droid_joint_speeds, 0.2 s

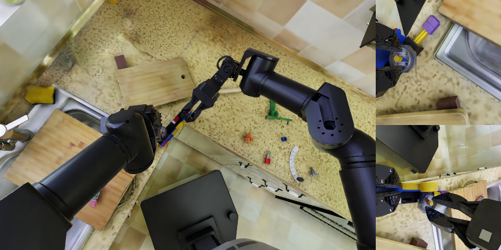R joints -86 -22 128 -43 -64 -34 71, 484 -63 86, -32 64 -70, 88 47 4, 6. L joints -105 19 -128 -86 -128 -28 43, 474 41 66, -6 -20 -98, 96 -29 0, 23. Camera 363 79 799, 13 -20 -97, -36 -92 14

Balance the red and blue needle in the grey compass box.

[0.00, 0.00, 0.00, 0.00, 0.00, 0.00, 0.00, 1.00, -0.14, 0.07, 0.02, -0.09, 0.01, -0.03, 0.09, 0.73]
